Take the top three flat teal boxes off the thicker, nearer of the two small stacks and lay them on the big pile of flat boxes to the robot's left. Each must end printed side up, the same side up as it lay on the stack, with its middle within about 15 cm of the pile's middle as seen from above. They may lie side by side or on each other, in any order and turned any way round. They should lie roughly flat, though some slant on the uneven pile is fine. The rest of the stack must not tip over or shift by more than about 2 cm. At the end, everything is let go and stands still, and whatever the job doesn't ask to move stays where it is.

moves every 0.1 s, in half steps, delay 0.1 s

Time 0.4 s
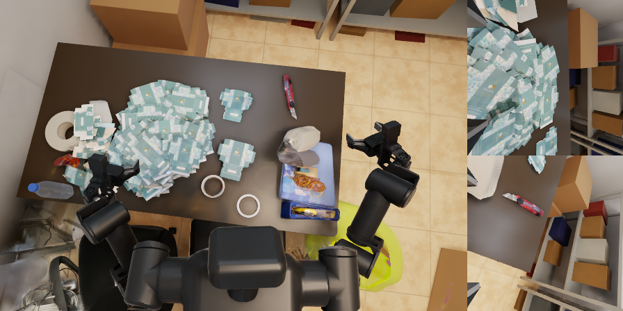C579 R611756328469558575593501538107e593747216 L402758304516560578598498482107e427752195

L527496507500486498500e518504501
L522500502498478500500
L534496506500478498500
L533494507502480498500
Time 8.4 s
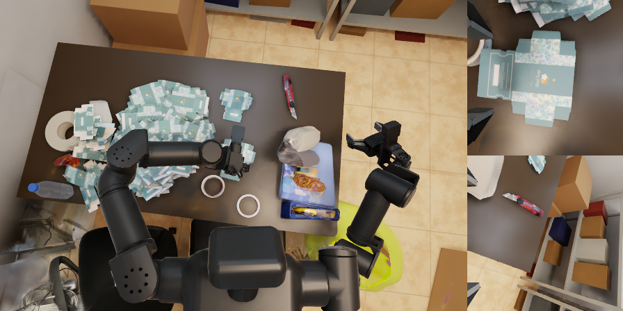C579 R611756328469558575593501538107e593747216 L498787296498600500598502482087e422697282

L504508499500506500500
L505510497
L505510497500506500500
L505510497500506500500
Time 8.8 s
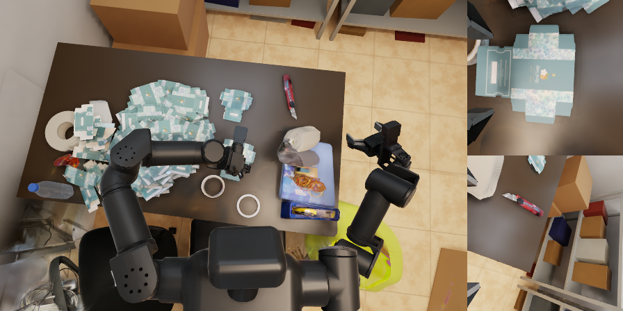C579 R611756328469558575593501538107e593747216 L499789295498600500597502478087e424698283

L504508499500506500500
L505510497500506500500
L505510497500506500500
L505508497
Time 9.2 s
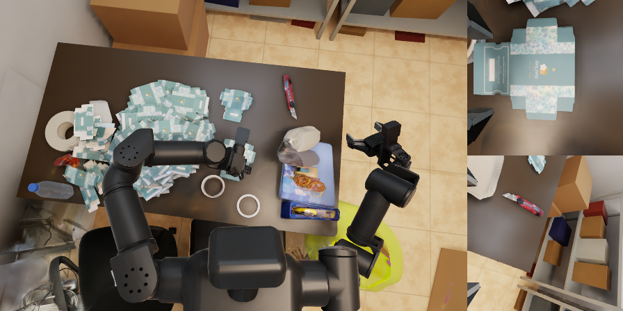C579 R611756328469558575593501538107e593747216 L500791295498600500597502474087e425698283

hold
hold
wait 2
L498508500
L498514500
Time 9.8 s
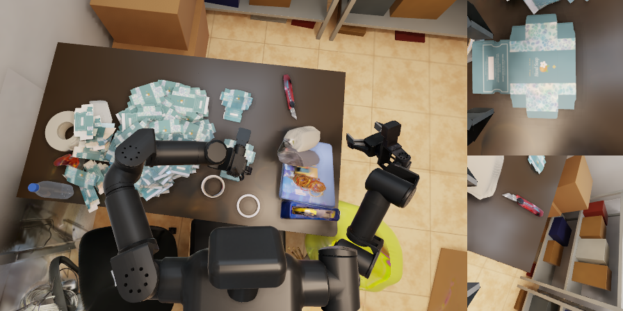C579 R611756328469558575593501538107e593747216 L500791295498600500596502473087e426699283

L498514500
L498512498
L498512500
L500512500500498500500
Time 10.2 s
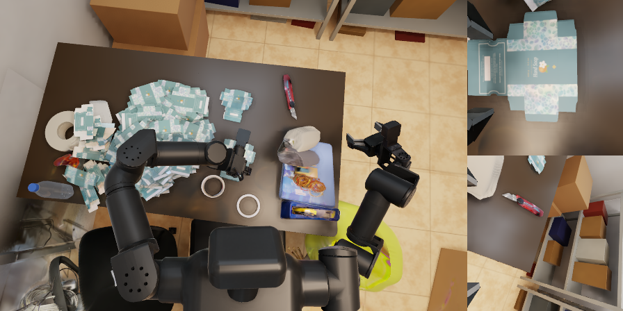C579 R611756328469558575593501538107e593747216 L500794295498600500596502473087e426700283

L500510500
L500510500
L500510500
L500510500
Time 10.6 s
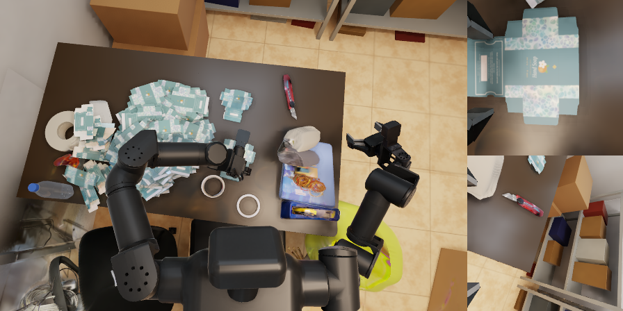C579 R611756328469558575593501538107e593747216 L500796295498600500596502473087e427701283

L498510500500498500500
L498508500
L500508500
L500508502
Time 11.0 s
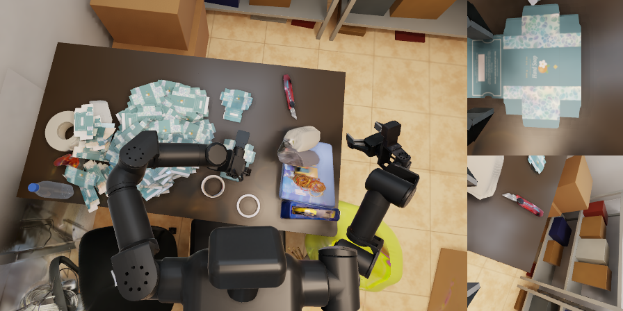C579 R611756328469558575593501538107e593747216 L500798294498600500596502474087e427702283

L500510502
L500510502
L500506500
hold
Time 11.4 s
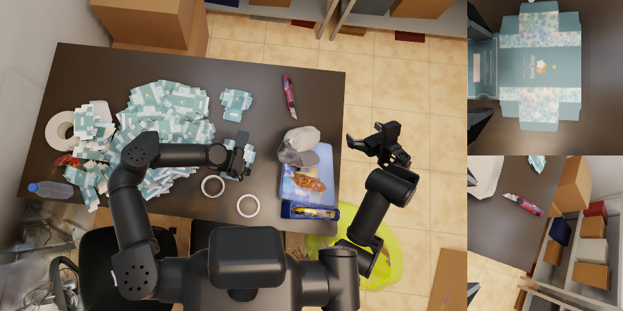C579 R611756328469558575593501538107e593747216 L500800295498600500597502474087e428703283

hold
hold
hold
L500502500
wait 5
L500500500500500500510
L500498500500500500510
L496498501500500500507
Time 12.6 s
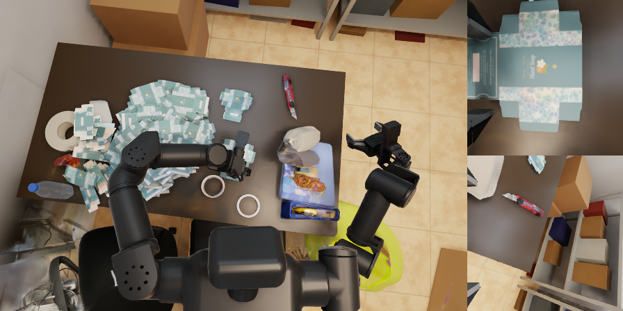C579 R611756328469558575593501538107e593747216 L500800295498600500597502474092e428703282

L493500503
L491500505
L489500504
L489500504
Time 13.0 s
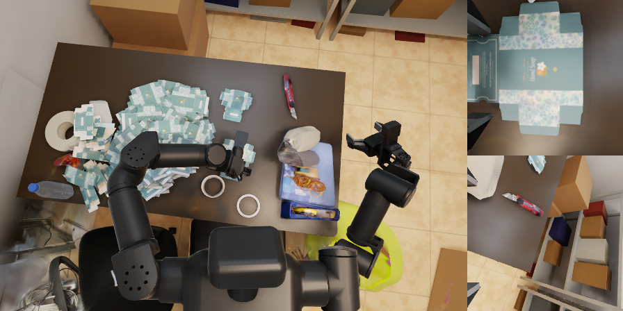C579 R611756328469558575593501538107e593747216 L499800295498600500597502474096e427703282

L491500505
L495500503
L497500504
hold
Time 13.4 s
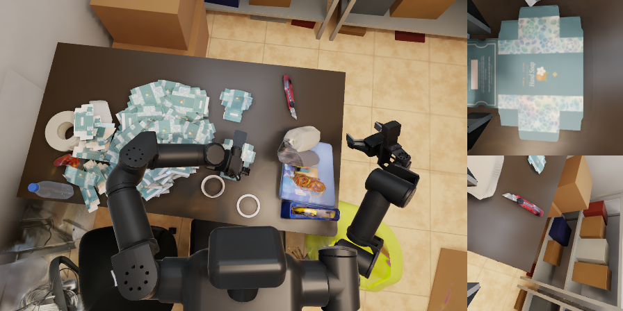C579 R611756328469558575593501538107e593747216 L497801295498600500597502474096e426703282

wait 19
L500498500
hold
hold
hold
hold
hold
L500498498500500500495
L500498500500500500495
L500500500500498500490
L500500500500498500490
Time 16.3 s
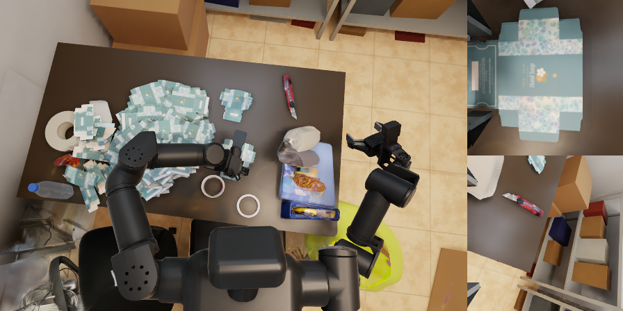C579 R611756328469558575593501538107e593747216 L497800295498600500597502474092e426702282

L500500500500500500490
L500500500500500500490
L500500500500500500490
L500502500500500500490
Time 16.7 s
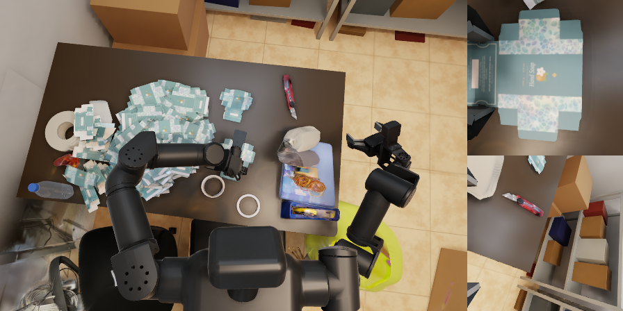C579 R611756328469558575593501538107e593747216 L497800295498600500597502474081e426702282

L500502500500500500495
L500500500500500500495
L500500500500500502495
L500500500500500500505
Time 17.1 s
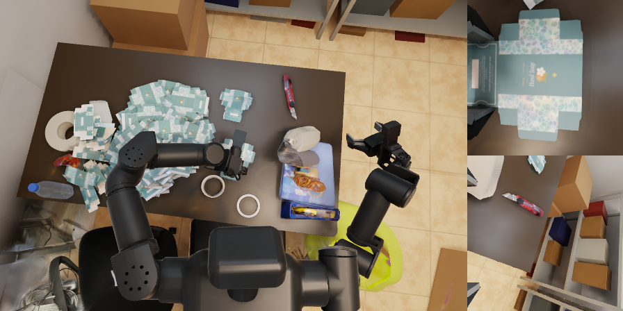C579 R611756328469558575593501538107e593747216 L497800295498600500597502474081e426702282

hold
hold
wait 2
L498472500500500500490
L496444499
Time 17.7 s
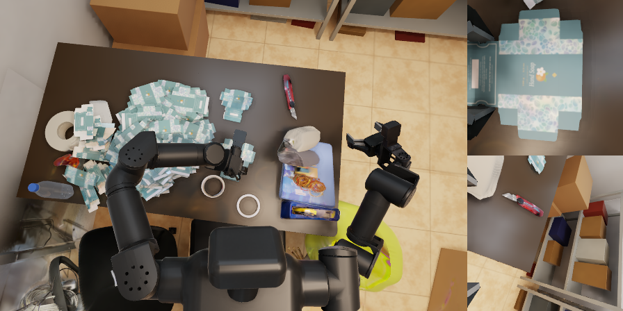C579 R611756328469558575593501538107e593747216 L497800295498600500597502474080e425701282

L478418509
L458406511498500500490
L459434514
L476466512e469488489
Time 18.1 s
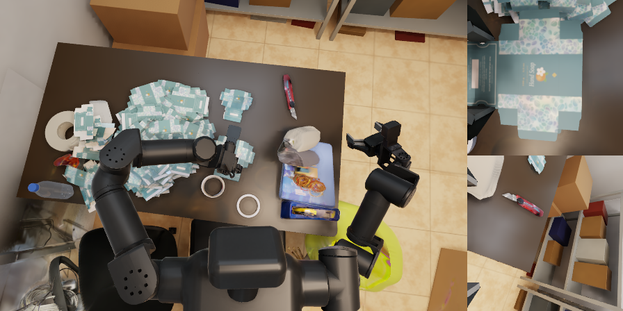C579 R611756328469558575593501538107e593747216 L491785296497600498597502475080e418694281

L477484504e476498488
L479486505
L477484504
L477482506
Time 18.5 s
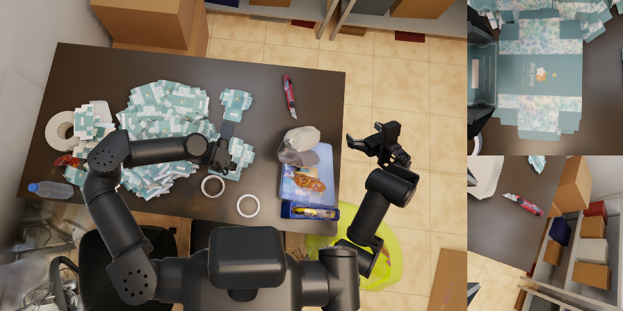C579 R611756328469558575593501538107e593747216 L485781297497600498597502475080e412692279

L477482506
L481484505498500500490
L479486505
L474488508
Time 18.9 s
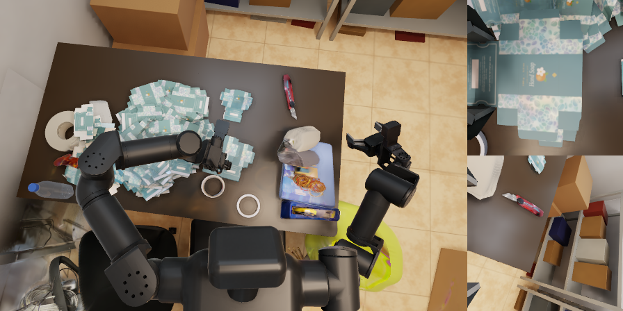C579 R611756328469558575593501538107e593747216 L481778298497600498597502474080e409690277

L472490508
L475490506
L473490506
L473490506
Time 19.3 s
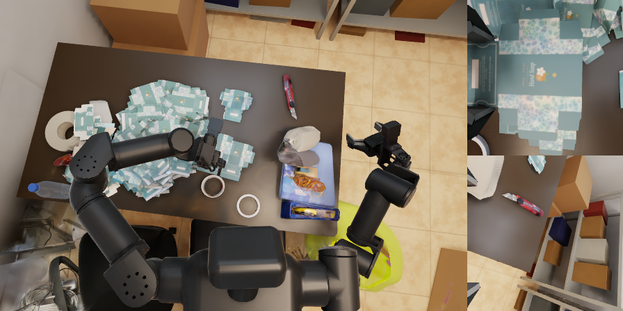C579 R611756328469558575593501538107e593747216 L475776299497600498597502475080e405688275

L473492506498500500490
L475492504
L473494506
L473494506
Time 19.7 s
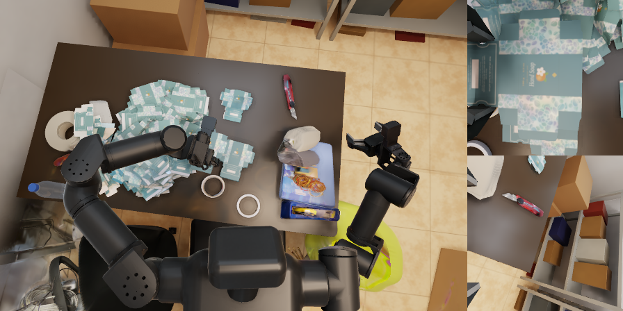C579 R611756328469558575593501538107e593747216 L470775300498600497597502474080e401687273

L470496507
L470496507
L471496505
L470494507
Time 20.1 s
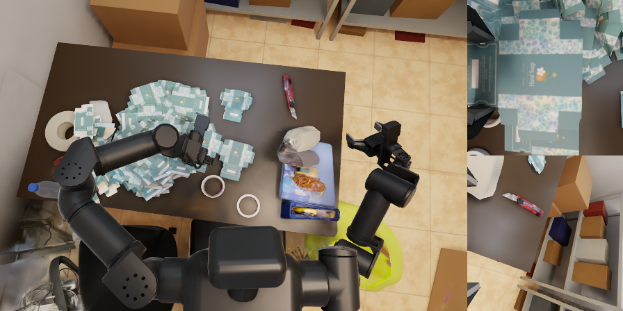C579 R611756328469558575593501538107e593747216 L464774300498600497597501474080e398686270

L470494507
L472496508e486506486
L473496506498500500490e486508486
L475496506
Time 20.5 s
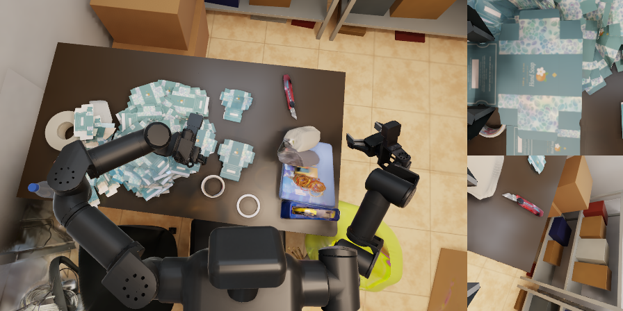C579 R611756328469558575593501538107e593747216 L458773301497600496597502474080e395686267

L472496508
L472498508
L472496510
L472494508
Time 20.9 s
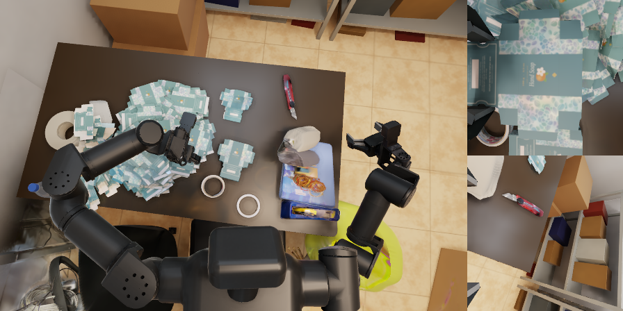C579 R611756328469558575593501538107e593747216 L453773302498600495597501474080e393686265

L470494507
L474496508
L474496510
L472496510
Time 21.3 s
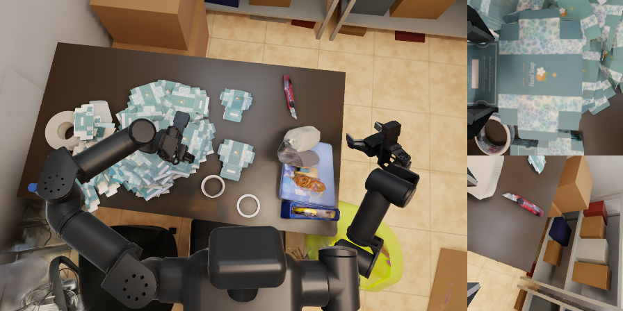C579 R611756328469558575593501538107e593747216 L447773303498600495597501474080e391685263

L470496509500498500490
L472498508
L472498508
L470496507
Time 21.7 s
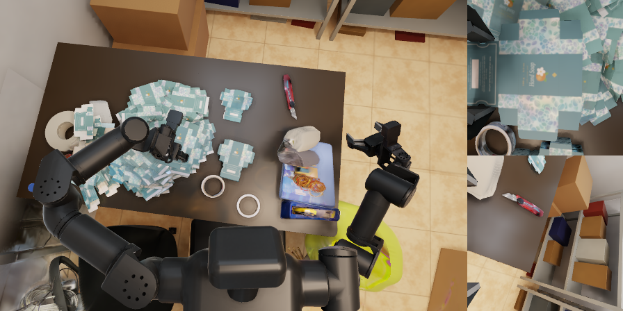C579 R611756328469558575593501538107e593747216 L441773304497600495597501474080e389685261

L470496509
L474496510
L474498508498500500490
L474498508
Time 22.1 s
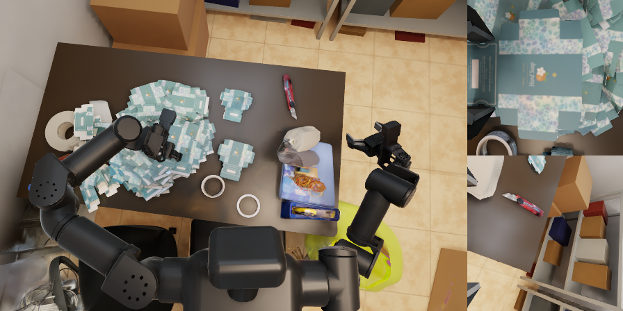C579 R611756328469558575593501538107e593747216 L435773305497600494597501474080e388685259

L472498510
L472498510
L470498509
L470498507
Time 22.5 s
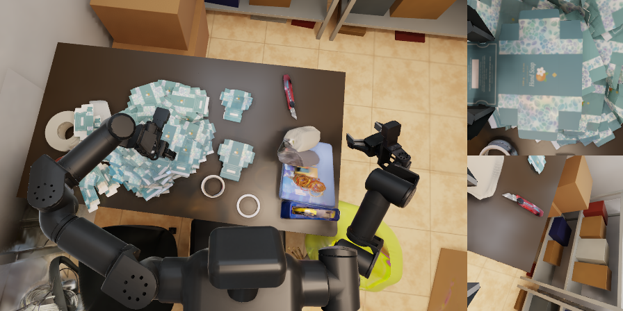C579 R611756328469558575593501538107e593747216 L430773306497600494596501474080e387685258

L472498508
L474498508
L474500508
L473500506
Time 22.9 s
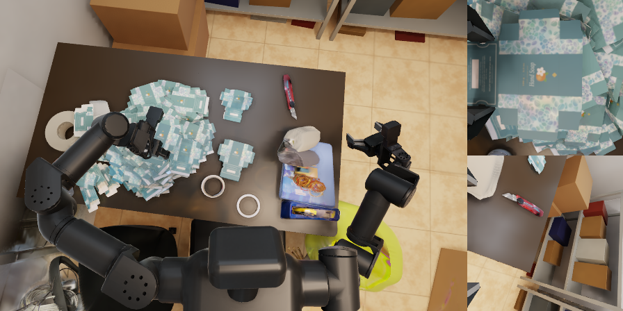C579 R611756328469558575593501538107e593747216 L424773307497600494597501474080e386685257

L473502506
L473502506
L471502505
L471500505498498498490
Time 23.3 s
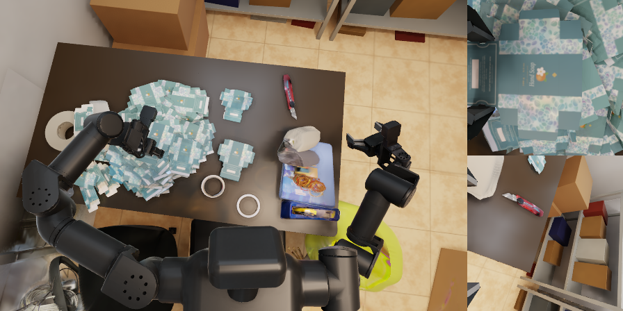C579 R611756328469558575593501538107e593747216 L418774308497600494596501474080e385685256

L472500508
L474502508
L475504506
L473504504
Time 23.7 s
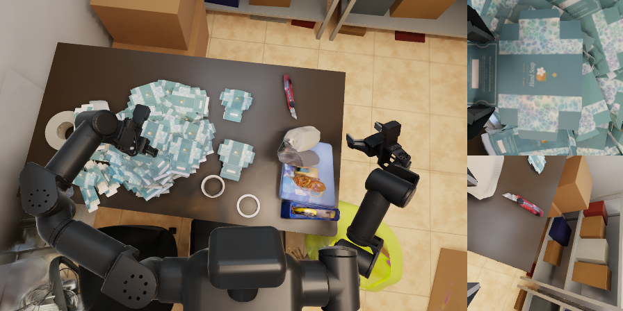C579 R611756328469558575593501538107e593747216 L412774309498600493597500474080e385685255

L473504506
L473504506
L473504506
L473504504498500500490
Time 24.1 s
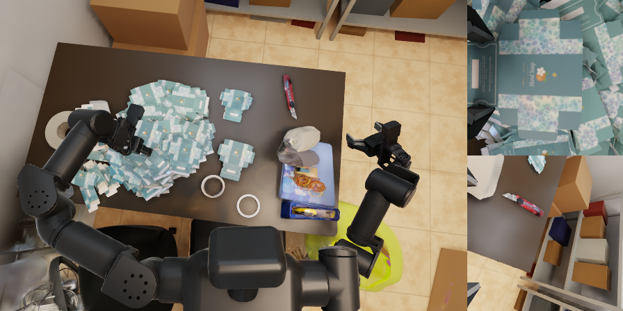C579 R611756328469558575593501538107e593747216 L407776310498600493597500474080e385685255

L477504504
L481502507
L487502504e503486505
L487504504e503484505
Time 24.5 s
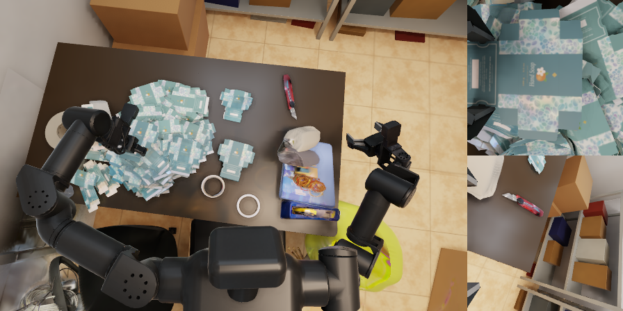C579 R611756328469558575593501538107e593747216 L402777311499600492597499474080e385685255

L485504504
L487506504
L487506504
L489506502
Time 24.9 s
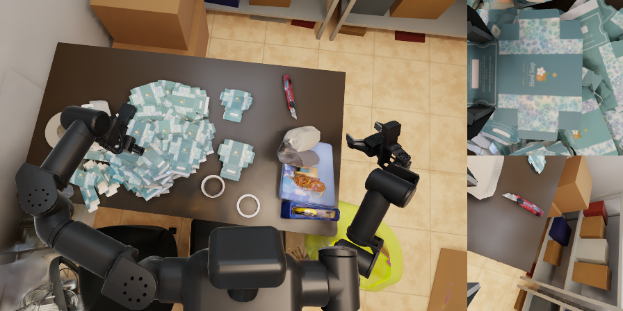C579 R611756328469558575593501538107e593747216 L399778311498600492597500474080e385684255

L491506503
L491506503
L491506503
L492506501e503488507
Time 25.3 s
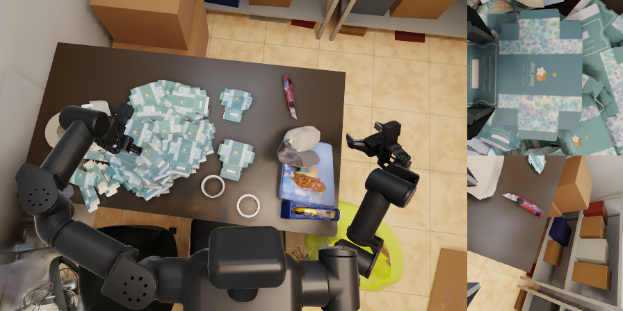C579 R611756328469558575593501538107e593747216 L397779312498600492597500474080e385684255

L494506501e503486507
L491502503
L493502505
L491504505
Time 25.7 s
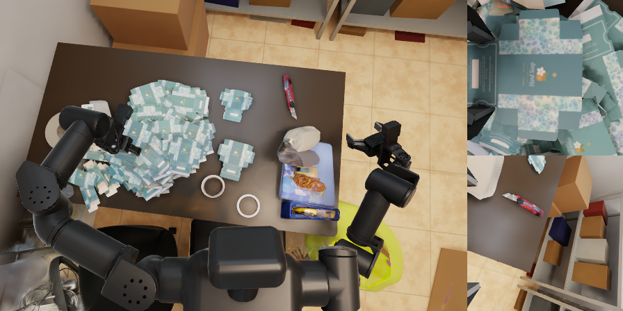C579 R611756328469558575593501538107e593747216 L395780312498600492597499474080e385682256

L491504503
L492504501
L492506501
L496504501
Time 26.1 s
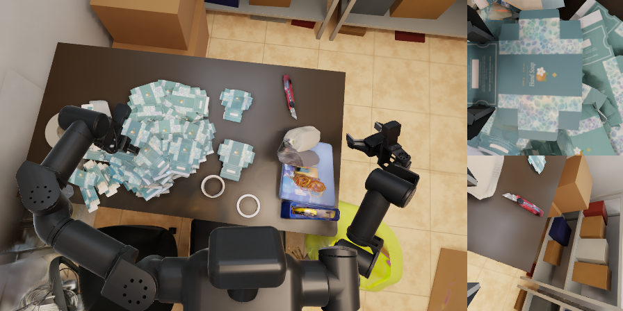C579 R611756328469558575593501538107e593747216 L394780312498600492597500474080e385682256

hold
hold
hold
L500500502500500500521
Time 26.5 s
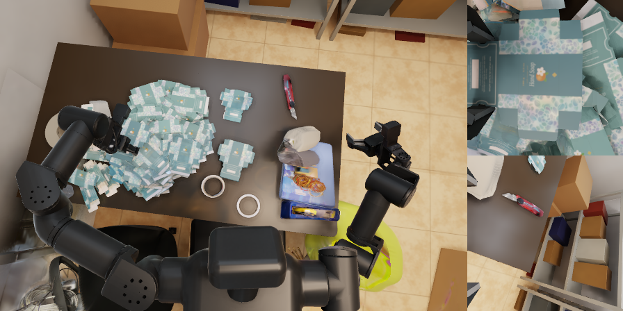C579 R611756328469558575593501538107e593747216 L393781312498600492597500474080e385682256

L500500500500500500521
L500500500500500500516
L500500500500500500505
hold
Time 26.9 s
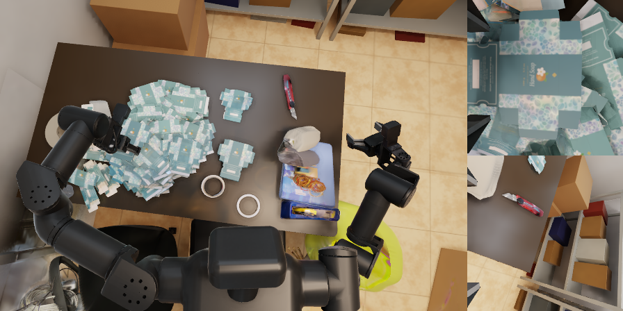C579 R611756328469558575593501538107e593747216 L393781312498600492597500474100e385682256

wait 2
L500470498
L499440494
L494408485502500500506
L492392472502500500506
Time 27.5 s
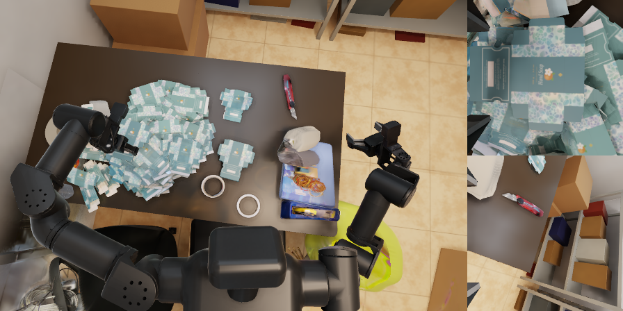C579 R611756328469558575593501538107e593747216 L393773310498600491597500474101e384680254

L496432485502500498505
L502476502
hold
hold
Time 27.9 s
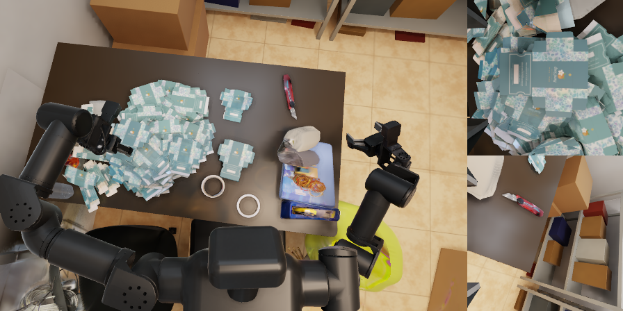C579 R611756328469558575593501538107e593747216 L392762307498600492597500474106e381677249

hold
hold
hold
hold
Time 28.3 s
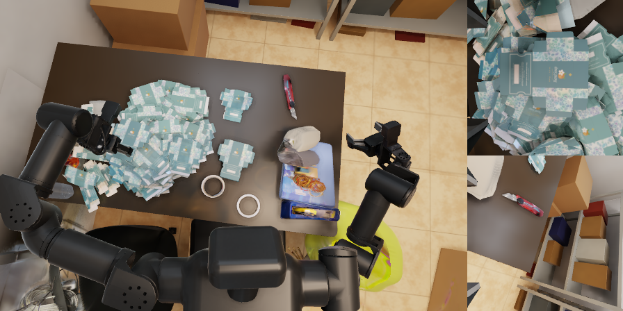C579 R611756328469558575593501538107e593747216 L392762307498600492597500474106e381677249

hold
hold
hold
hold
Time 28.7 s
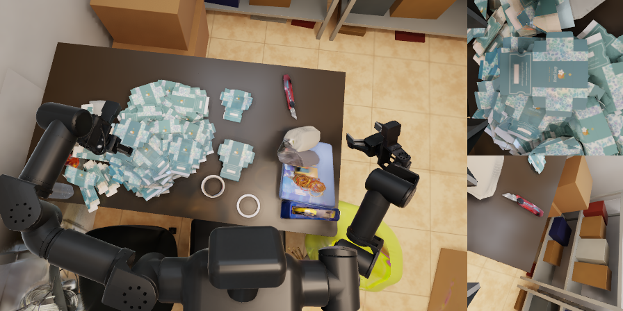C579 R611756328469558575593501538107e593747216 L392762307498600492597500474106e381677249

hold
hold
hold
hold
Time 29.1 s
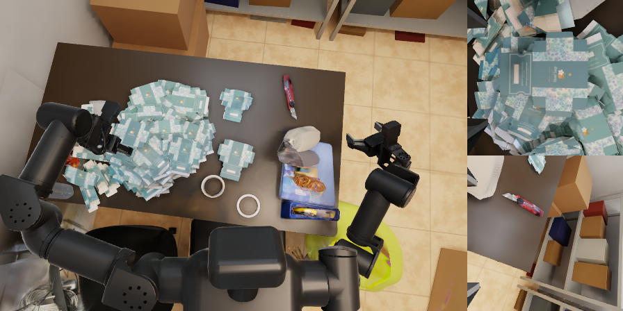C579 R611756328469558575593501538107e593747216 L392762307498600492597500474106e381677249

done
